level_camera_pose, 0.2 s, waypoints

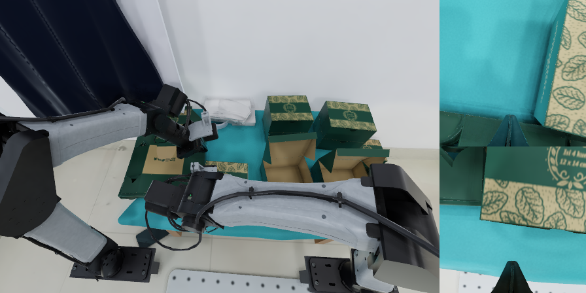R -44 536 164, 0 94 34, 100 -2 5, 0. L -64 535 343, 56 82 11, 16 2 -99, 0. Camera 623, -2 83 55, 100 3 0
R489634291500594534600498505000 L484634336556582511516502401000

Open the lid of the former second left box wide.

R489635291500594534600498506000 L484634336556582510516502401000
